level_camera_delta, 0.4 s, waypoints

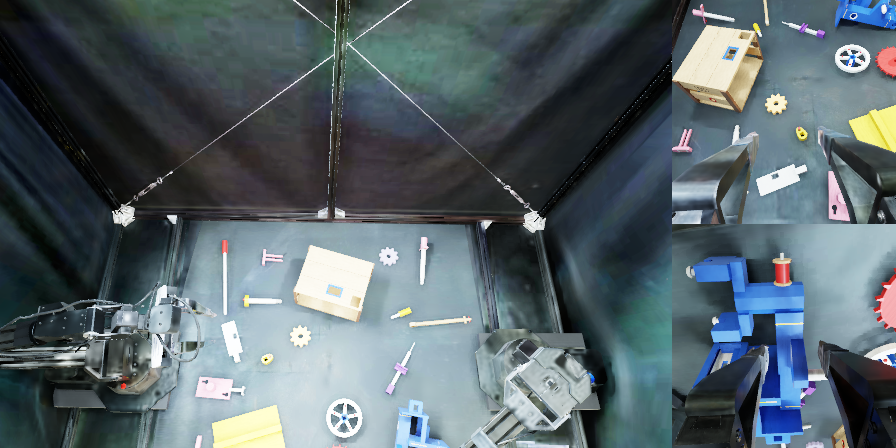R 174 1148 -16, 6 98 20, -99 3 17, 38. L -226 968 250, 83 55 9, 5 9 -99, 46. Camera 1231, 3 89 45, 100 -3 0

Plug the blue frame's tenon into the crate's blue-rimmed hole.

R501505502501499499499 L500500500500500500499
